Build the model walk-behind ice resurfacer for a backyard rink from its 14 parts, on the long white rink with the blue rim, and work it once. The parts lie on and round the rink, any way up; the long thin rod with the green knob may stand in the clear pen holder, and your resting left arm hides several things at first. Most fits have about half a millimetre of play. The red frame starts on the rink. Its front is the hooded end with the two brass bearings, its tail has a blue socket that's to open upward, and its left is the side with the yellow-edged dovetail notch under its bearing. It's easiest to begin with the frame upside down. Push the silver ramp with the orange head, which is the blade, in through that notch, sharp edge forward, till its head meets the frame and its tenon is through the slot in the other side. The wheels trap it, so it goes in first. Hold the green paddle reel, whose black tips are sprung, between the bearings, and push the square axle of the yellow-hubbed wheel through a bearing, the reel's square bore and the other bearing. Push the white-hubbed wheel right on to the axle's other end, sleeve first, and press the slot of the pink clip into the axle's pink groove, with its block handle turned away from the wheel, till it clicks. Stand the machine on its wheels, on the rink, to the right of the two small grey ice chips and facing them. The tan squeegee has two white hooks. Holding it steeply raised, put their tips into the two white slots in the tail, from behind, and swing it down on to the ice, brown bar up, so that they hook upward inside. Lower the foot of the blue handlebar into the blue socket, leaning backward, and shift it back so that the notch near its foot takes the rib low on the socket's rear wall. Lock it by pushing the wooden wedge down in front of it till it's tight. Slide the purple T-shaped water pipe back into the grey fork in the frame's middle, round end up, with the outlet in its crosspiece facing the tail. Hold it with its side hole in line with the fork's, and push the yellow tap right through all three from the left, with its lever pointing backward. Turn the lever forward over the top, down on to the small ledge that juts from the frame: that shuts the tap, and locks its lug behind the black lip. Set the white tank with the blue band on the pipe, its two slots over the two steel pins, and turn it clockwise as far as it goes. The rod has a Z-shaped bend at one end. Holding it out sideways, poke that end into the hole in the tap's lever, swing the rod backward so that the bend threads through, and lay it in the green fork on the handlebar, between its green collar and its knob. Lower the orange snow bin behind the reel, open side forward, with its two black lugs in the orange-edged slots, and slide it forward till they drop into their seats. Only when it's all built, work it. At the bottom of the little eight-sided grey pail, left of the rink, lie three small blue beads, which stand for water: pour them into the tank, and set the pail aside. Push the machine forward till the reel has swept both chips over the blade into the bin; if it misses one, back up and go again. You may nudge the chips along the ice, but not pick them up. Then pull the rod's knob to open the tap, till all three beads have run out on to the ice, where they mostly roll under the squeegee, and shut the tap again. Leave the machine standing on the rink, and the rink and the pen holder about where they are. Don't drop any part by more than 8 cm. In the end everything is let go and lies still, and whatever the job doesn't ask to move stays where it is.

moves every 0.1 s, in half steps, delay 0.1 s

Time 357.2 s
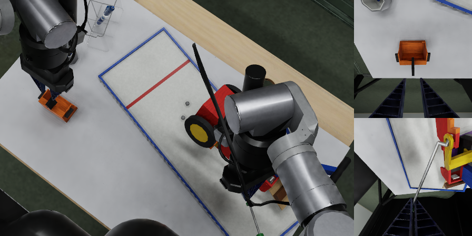C576 R529764272494592461585525546006e543674245 L422768330485597479582500443029e399656316

R505500504
R504500503
R500502500504504498494
R496502497506508494494
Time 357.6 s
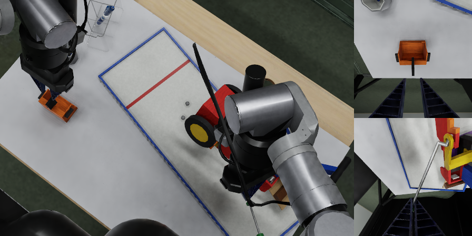C576 R529764272494592462586524545006e544674245 L422768330485597479582500443029e399656316

R494502494505508493494
R492502493505506493495
R491502491506508494495
R491502491507508496495e525488491
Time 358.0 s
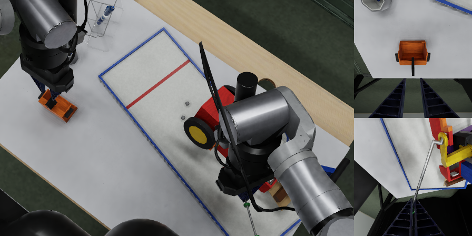C576 R528764271496594466590518540006e548674243 L422768330485597479582500443029e399656316

R491504491507508496495e521486493
R494502492508508494495
R492502493509508495495
R489506492511508499496
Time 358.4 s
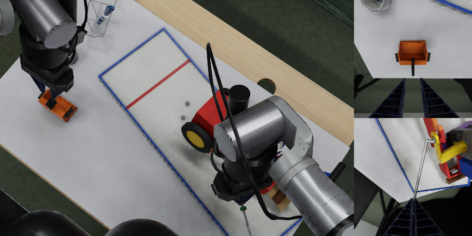C576 R526765270498596472593512533005e552673241 L422768330485597479582500443029e399656316

R490508490511508499496
R490508490511508499496
R488506490510508502496
R489506492510510502496
